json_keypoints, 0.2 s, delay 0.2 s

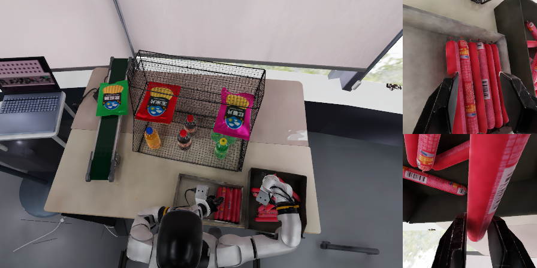R 287 -340 92, 38 -31 -87, 48 87 -10, 16. L 207 -113 71, 56 -59 -58, -21 -78 59, 38. Camera -10 -43 1113, 44 1 -90, 5 -100 1
{"right": {"points": [242.0, -303.3, 196.5, 278.7, -355.8, 93.4, 296.2, -324.2, 89.9]}, "left": {"points": [140.0, -41.4, 140.9, 200.7, -135.1, 88.2, 213.1, -90.1, 54.1]}}

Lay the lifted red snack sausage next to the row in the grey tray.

{"right": {"points": [217.8, -275.7, 205.4, 279.6, -301.4, 105.3, 287.4, -283.1, 107.4]}, "left": {"points": [142.6, -19.3, 140.1, 203.6, -120.0, 102.8, 219.8, -79.1, 64.5]}}
